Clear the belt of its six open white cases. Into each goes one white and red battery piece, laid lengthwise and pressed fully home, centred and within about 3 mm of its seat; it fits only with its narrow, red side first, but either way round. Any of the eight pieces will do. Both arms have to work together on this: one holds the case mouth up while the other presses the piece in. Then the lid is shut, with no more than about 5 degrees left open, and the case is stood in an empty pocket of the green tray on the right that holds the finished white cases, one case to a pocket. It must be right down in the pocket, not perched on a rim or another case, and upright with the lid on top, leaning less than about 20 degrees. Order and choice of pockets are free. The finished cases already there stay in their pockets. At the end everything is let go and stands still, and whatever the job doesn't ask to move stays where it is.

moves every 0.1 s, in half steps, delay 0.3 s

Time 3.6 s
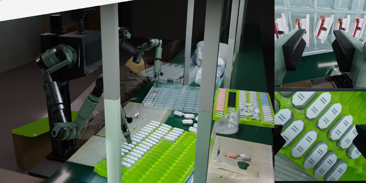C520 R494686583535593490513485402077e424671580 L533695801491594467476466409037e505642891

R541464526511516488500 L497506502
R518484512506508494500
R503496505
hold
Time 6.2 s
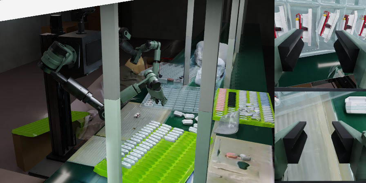C520 R539690715525574563589508455031e455665637 L532698801491594467477466409039e502643891

R517514580508484490500
R508510541503494498500
R502506518e508492497
R501502504e505498489
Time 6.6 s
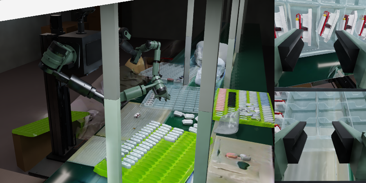C520 R544694740519565573597500474031e459659645 L532698801491594467477466409039e502643891

hold
hold
hold
hold
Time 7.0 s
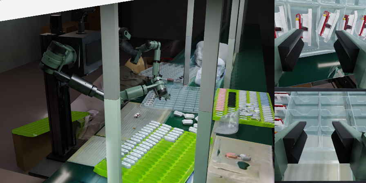C520 R544695742519564574597500475031e461658647 L532698801491594467477466409039e502643891

R502510506
R503520512
R504526517
R506532520
R505530516
R501526509
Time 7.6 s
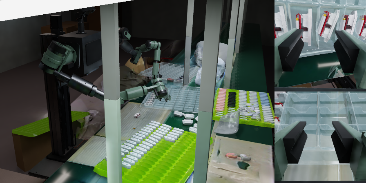C520 R545699744519565574597500474031e461657648 L532698801491594467477466409039e502643891

R501522504e499504491
R500522500e499504488
R499514498502500499492
R500504500502502499492
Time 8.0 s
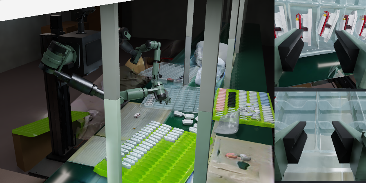C520 R546704746519565574597500475031e461657650 L532698801491594467477466409039e502643891

R500502500500500500484
R500500500500500500485
R500498500500500500487
R500500500500500500491
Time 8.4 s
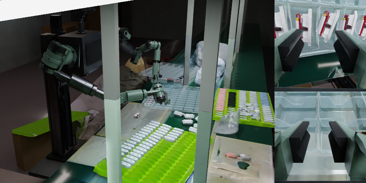C520 R546706747520564574597500474020e460657649 L532698801491594467477466409039e502643891

R500500500500500500494
hold
R501500497
R498500494
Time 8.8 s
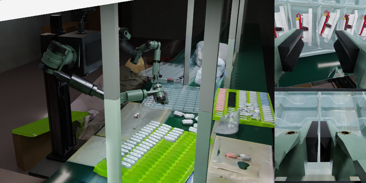C520 R546706747520564574597500475002e460658649 L532698801491594467477466409039e502643891

hold
Re505498489
Re506498491
hold
hold
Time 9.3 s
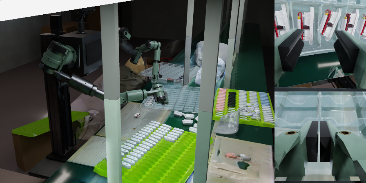C520 R546706746520564574597500474002e460658648 L532698801491594467477466409039e502643891

hold
L496504483496500501500
L491508468494502502500
L486510461494502502500
L488512457494500502500
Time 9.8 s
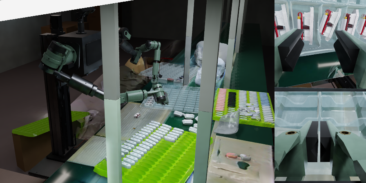C520 R546706746520564574597500474002e461658647 L532699801491594467477466409039e502644891

L492512474
L499512491
L501508502
L502502506
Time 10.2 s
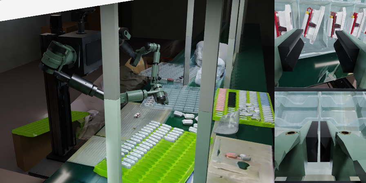C520 R546706746520564574597500474002e461658647 L529701792489592463476461411039e502648887

L499502503
hold
hold
hold
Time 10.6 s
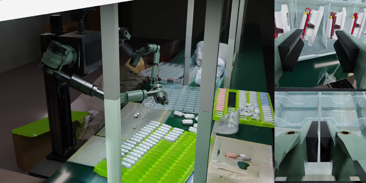C520 R546706746520564574597500474002e461658647 L529702793490592463476461411039e501649887

L499502503
L501506504
L501508504
L501508504
L504506507502500499500
L507506510505500497500
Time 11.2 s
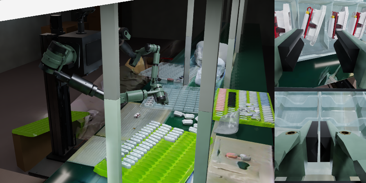C520 R546706746520564574597500474002e461658647 L529703793490592463476461411039e501649888

L507508510508500497500
L508510509508502497500
L508504509
L507500510
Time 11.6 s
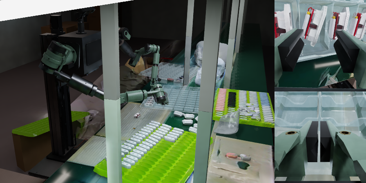C520 R546707746520564574597500474002e461658647 L529703793490592463476462411039e500649888

L500500500500500500500
L500500500500500500500
L502502503
hold
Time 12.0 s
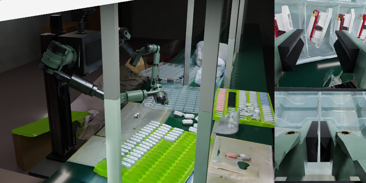C520 R546706746520564574597500474002e461658647 L531704795491594466475465410039e502648887

hold
hold
L500490500
L500480500
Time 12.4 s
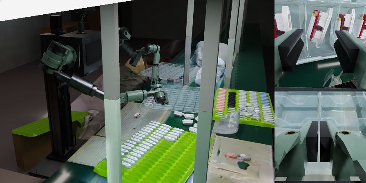C520 R546706746520564574597500474002e461658647 L530704795491594466475465410039e503648887

L508472490
L513466480501500502500
L511472462502502503500
L506480448
L487490441501502504500
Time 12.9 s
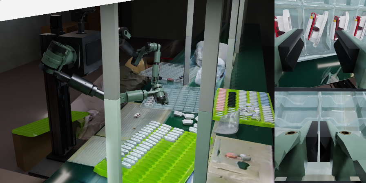C520 R546706746520564574597500474002e461658647 L531699793490594466475465410039e507647884

L471500438502502506500
L477508458
L488512479
L496508491
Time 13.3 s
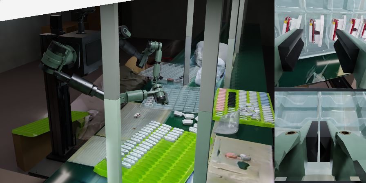C520 R546706746520564574597500474002e461658647 L530697783487594468476466409039e516649876

L498502497
hold
hold
L507498510
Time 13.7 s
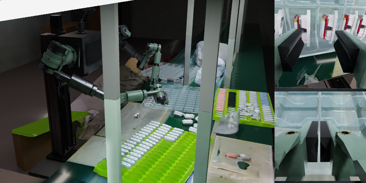C520 R546706746520564574597500474002e461658647 L527698779486594469475466409039e518651872

L513496520
L523492538501498497500
L528488553
L520492566499498496500
L513498573499496496500
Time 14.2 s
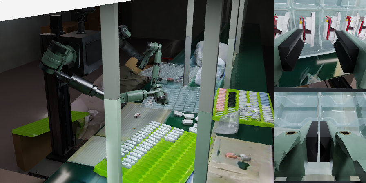C520 R546706746520564574597500474002e461658647 L530697783487594468475466409039e515649876

L501506564
L495512551499498498500
L495512529
L496510512
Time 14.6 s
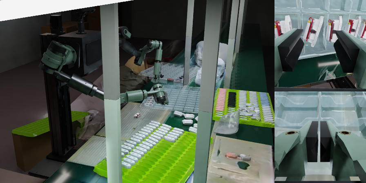C520 R546706746520564574597500474002e461658647 L534696795490594468475467409039e509645886

L498506501
hold
hold
hold
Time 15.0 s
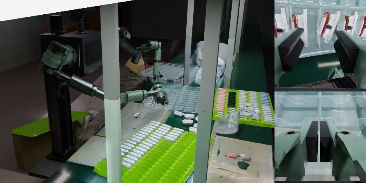C520 R546706746520564574597500474002e461658647 L533698801491594467476466409039e503643891

L495506482
L490514463499502498500
L491518465
L495520474
L499512491
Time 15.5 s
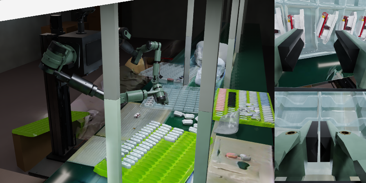C520 R546706746520564574597500474002e461658647 L532700797491594467475466409039e504645889

L501504504
L502502506
L501500502
hold
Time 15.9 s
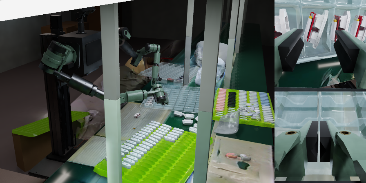C520 R546706746520564574597500474002e461658647 L531703794491594467475466410039e504648886

hold
L498504501503500501500
L498508501
L501510502
L502512503
